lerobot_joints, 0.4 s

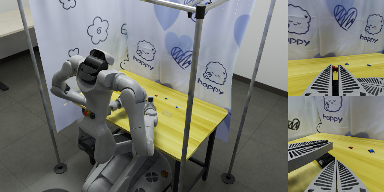R joints -89 -24 -25 -118 15 -21 10, 467 67 19, 68 65 -34, 66 -75 -10, 0. L joints 82 52 53 -119 -24 -16 49, 473 104 73, 98 -17 -12, -18 -98 -1, 17. Camera -849 -995 1239, 63 53 -56, 64 -77 0
{"right_j1.pos": -88.6, "right_j2.pos": -24.4, "right_j3.pos": -25.3, "right_j4.pos": -118.3, "right_j5.pos": 14.8, "right_j6.pos": -21.1, "right_j7.pos": 9.6, "right_grip.pos": 0, "left_j1.pos": 82.0, "left_j2.pos": 52.5, "left_j3.pos": 53.3, "left_j4.pos": -119.4, "left_j5.pos": -23.6, "left_j6.pos": -16.3, "left_j7.pos": 49.3, "left_grip.pos": 14}

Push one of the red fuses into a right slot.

{"right_j1.pos": -88.6, "right_j2.pos": -24.4, "right_j3.pos": -25.3, "right_j4.pos": -118.3, "right_j5.pos": 14.8, "right_j6.pos": -21.1, "right_j7.pos": 9.6, "right_grip.pos": 0, "left_j1.pos": 85.0, "left_j2.pos": 49.5, "left_j3.pos": 50.6, "left_j4.pos": -115.6, "left_j5.pos": -21.5, "left_j6.pos": -18.9, "left_j7.pos": 46.1, "left_grip.pos": 10}
